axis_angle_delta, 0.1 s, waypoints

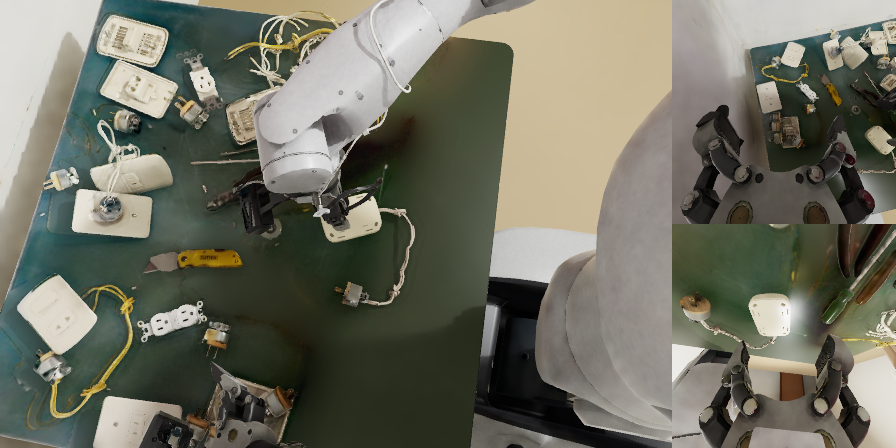R 368 -104 84, -19 -9 -98, 44 -90 0, 98. L 456 241 265, 79 -12 -60, -17 -99 -2, 121. Camera 308 160 944, 6 -25 -97, -97 -23 0

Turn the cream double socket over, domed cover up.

right position: -0.4 0.9 -0.8; rotation: -0.48 0.86 0.17 3.9; gripper: 9.7
